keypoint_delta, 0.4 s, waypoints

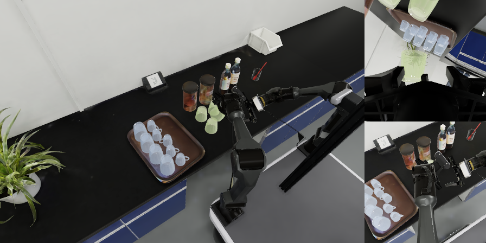R 273 797 688, -91 33 -25, 38 43 -82, 84. L 201 760 679, 6 84 54, -61 -40 68, 58. Camera 1002, 0 78 62, 100 0 0

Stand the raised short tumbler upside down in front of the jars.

R500501501498499505501501496 L533500470546512478483484526
